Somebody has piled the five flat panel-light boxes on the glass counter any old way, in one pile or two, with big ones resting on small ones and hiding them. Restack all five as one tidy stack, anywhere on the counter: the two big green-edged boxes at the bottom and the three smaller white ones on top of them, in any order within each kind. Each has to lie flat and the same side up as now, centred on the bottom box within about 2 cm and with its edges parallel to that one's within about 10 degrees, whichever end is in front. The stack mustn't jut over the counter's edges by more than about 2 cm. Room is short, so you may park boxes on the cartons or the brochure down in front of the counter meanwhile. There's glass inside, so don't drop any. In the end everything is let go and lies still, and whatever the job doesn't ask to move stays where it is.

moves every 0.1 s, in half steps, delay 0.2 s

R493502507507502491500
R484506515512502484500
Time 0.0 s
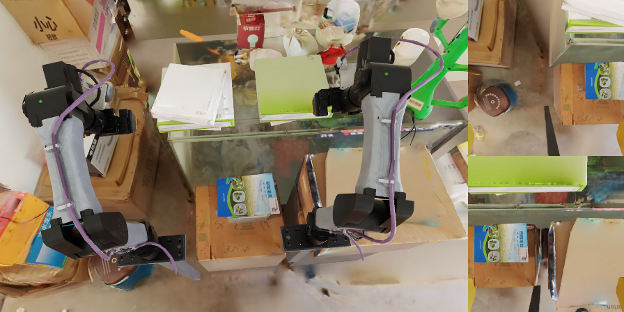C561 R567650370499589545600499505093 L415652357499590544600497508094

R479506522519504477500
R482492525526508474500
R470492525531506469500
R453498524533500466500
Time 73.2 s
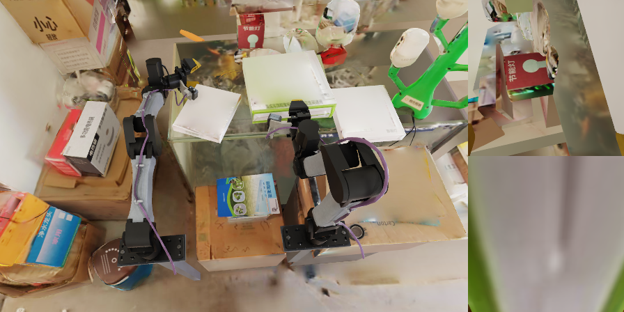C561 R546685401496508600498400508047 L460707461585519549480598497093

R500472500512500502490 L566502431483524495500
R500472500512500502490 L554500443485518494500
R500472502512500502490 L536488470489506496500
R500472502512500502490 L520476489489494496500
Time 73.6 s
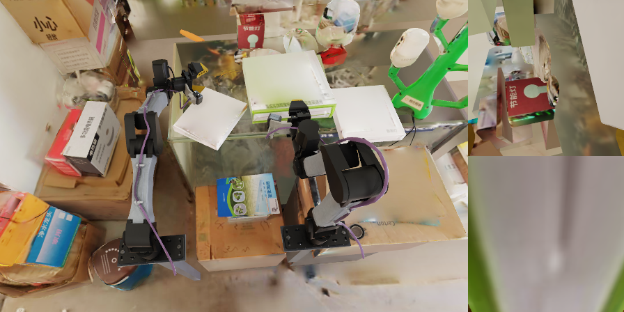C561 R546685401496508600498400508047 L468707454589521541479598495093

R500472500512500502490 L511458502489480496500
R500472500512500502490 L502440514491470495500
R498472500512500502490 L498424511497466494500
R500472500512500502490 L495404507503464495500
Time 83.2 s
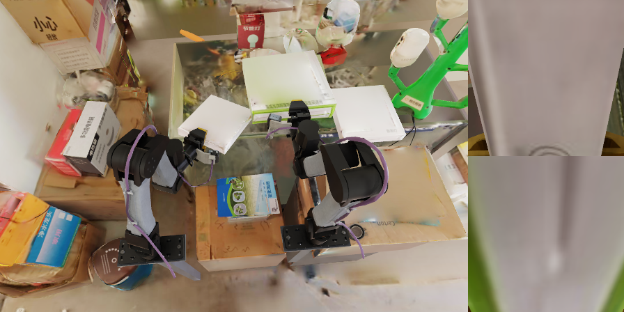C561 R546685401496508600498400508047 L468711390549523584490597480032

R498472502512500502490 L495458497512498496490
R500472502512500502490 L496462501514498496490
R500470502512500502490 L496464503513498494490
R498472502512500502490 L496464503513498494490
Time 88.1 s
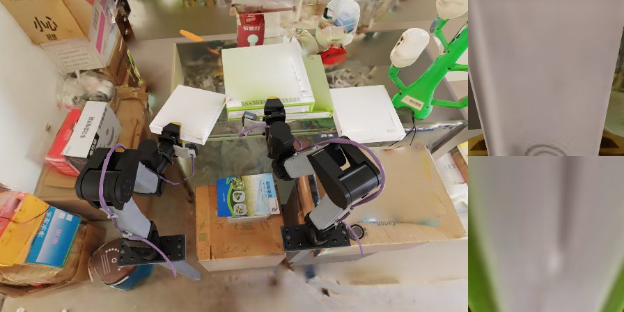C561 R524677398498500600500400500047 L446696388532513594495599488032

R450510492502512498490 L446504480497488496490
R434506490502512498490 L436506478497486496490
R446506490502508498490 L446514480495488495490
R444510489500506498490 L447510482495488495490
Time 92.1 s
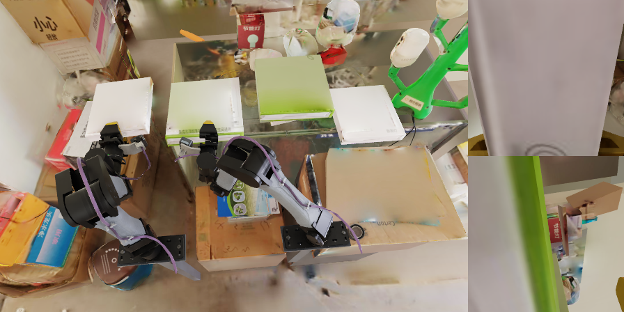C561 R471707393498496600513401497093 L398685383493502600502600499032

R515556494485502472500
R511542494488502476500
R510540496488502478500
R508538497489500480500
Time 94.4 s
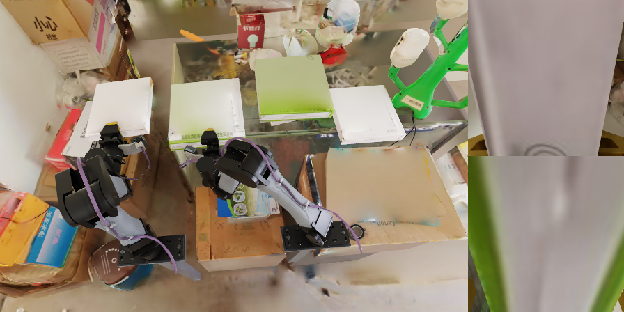C561 R475718391499505600497400505093 L398685383493502600502600499031

R489492447499500504460
R484486476497502505460
R481478495497502505460
R476470502495504505460
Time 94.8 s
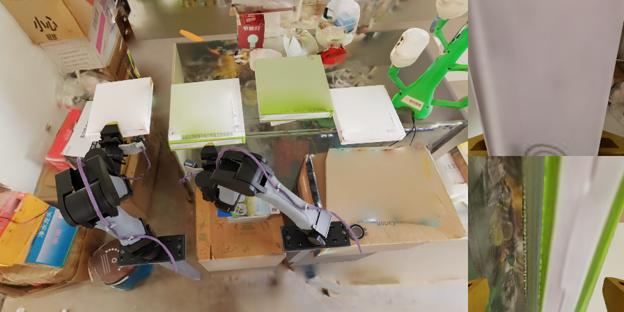C561 R474721380498507600494400507064 L398685383493502600502600499031

R466458501497502509470
R458452501498500511490
R461456512500498510500
R470462525501496508500
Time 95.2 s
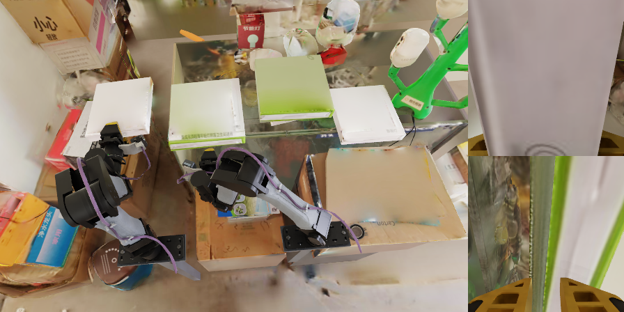C561 R473722380499510599493401510014 L398685383493502600502600499031

R474468543503496506500
R474470553501496504500
R477474560
R478482552
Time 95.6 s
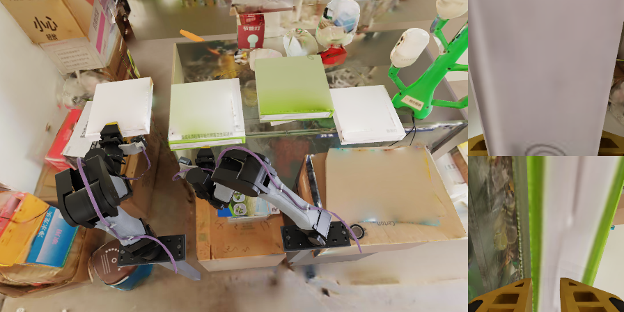C561 R469719382499510599497401510014 L398685383493502600502600499031

R481488548499494496500
R483492535499494496500
R487494530501496496500
R488496528
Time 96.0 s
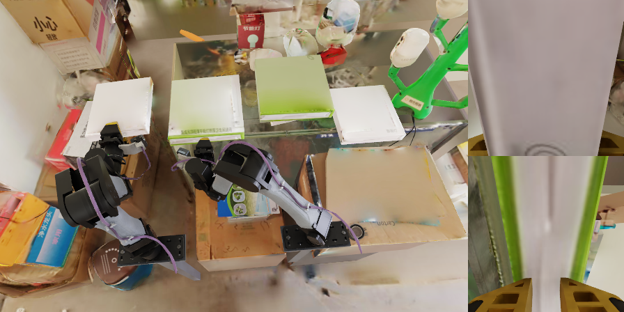C561 R468717389499510599499401510014 L398685383493502600502600499031

R489498530
R491500532
R491500534499498496500
R493502532
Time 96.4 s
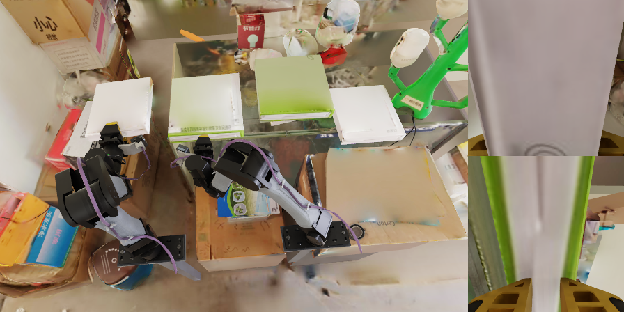C561 R468716391499509600500400509014 L398685383493502600502600499031

R492504526
R493506519
R493508517
R492508515
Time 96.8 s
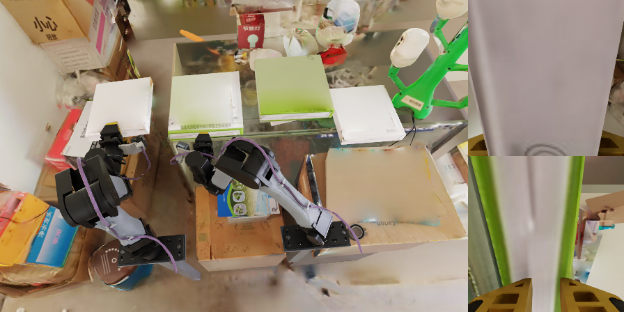C561 R468715393500509600500400509014 L398685383493502600502600499031

R492508515
R492508515
R494508513
R497508507
R498506502
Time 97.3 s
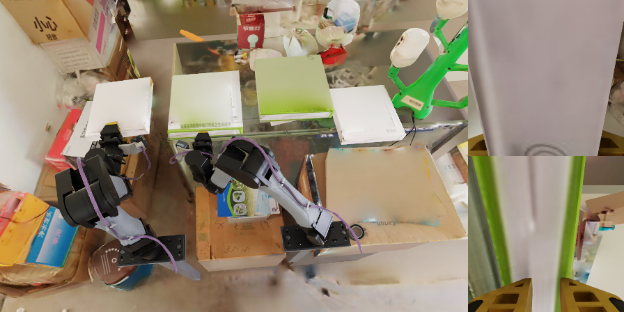C561 R467715395499509600500400509014 L398685383493501600502600499031

hold
hold
hold
hold
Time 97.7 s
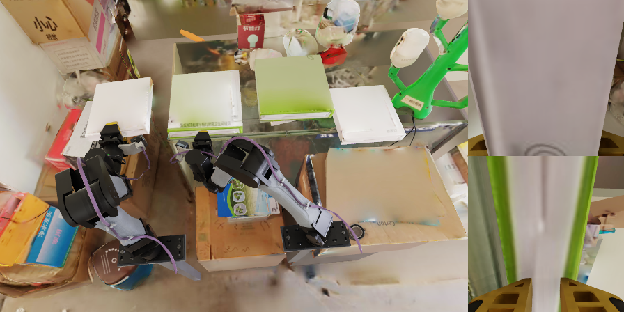C561 R467716396498510599498401510014 L398685383493501600502600499031

hold
R509494470501502504500
R517488443499502504500
R524486423
R546466434495498509500
R560434460492496515500
R564420484493498519500
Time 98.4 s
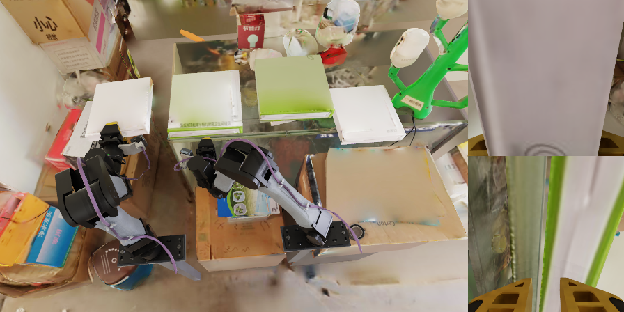C561 R470721391498514599491401514014 L398685383493501600502600499031

R566422497493498519540
R571440499492496515540
R576456492489494510540
R577456498491494509539
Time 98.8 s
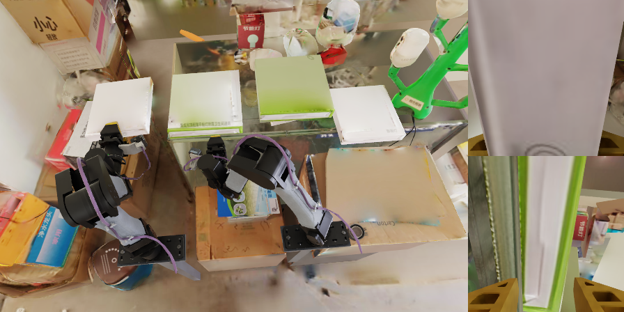C561 R481714387496519598493402519043 L398685383493501600502600499031

R575454502494494511529
R571454503496494513510
R574460504496494511500
R572464505495492509500
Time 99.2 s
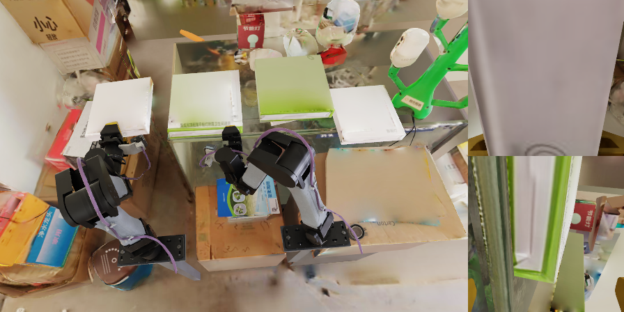C561 R493711388496525597492403525092 L398685383493501600502600499031

R570466505497492507500
R572468505497492505500
R571468503497490505500
R567470501496490503500
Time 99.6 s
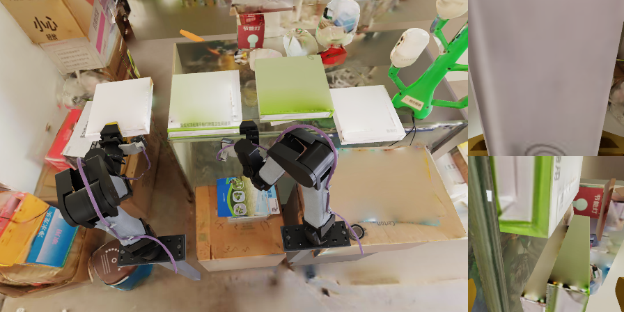C561 R509709391497530595495405530092 L398685383493501600502600499031

R567468503499488504500
R565468504499488504500
R565468502499488504500
R561468504503488504500
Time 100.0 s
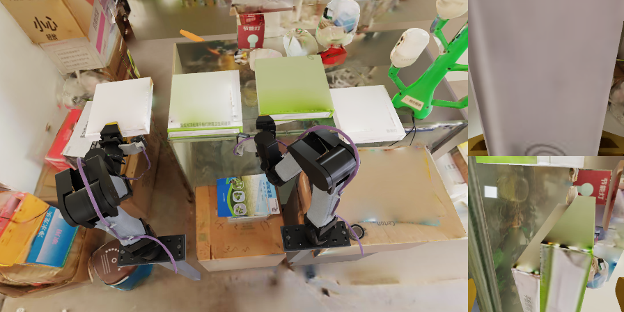C561 R523707394497534594496406533092 L398685383493501600502600499031

R560470507505486503500
R560476507505486503500
R556476505507488503500
R549472504509490503500
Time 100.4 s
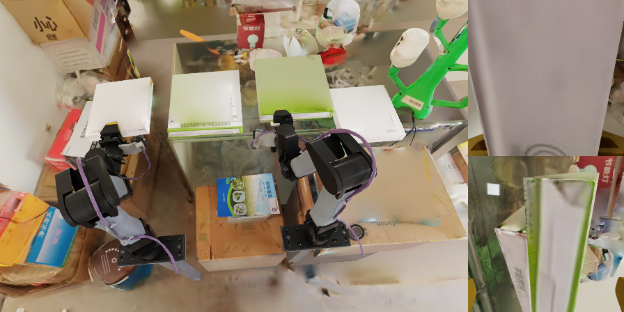C561 R538705398497536593497407536092 L398685383493501600502600499031

R543472503511492502500
R539470504511494502500
R529468501512494502500
R512472510512496502500
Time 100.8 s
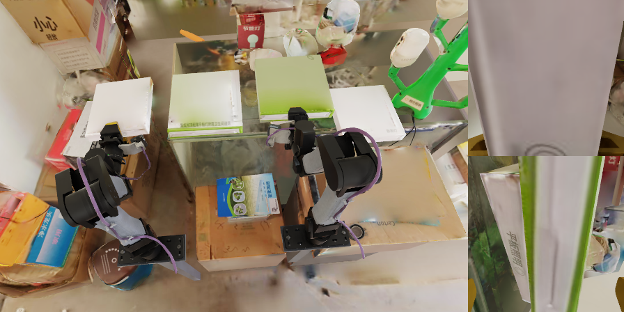C561 R548705400498537593498407537092 L398685383493501600502600499031

R501476518512498502500
R498478523512500502500
R498474523514500502500
R498468523516500501500
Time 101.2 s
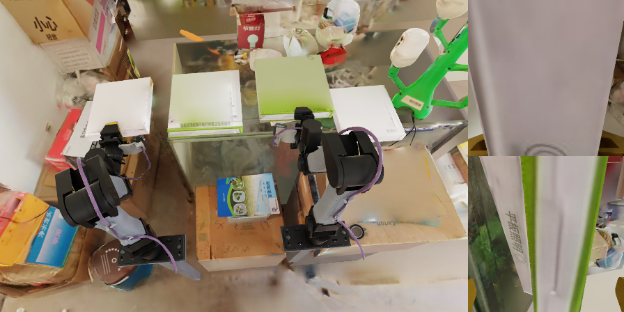C561 R554707401498538592499408538092 L398685383493501600502600499031

R496466523518500501500
R494468525516500501500
R494468527516500501500
R494468527516500501500
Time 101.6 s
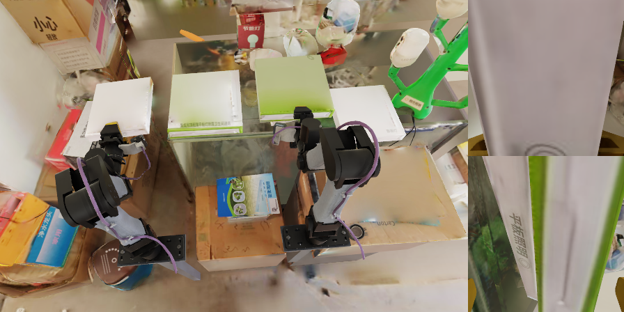C561 R554709403499539592499408539092 L398685383493501600502600499031

R495466521516500501500
R496464515516500501500
R496462511516500501500
R496460511516500501500
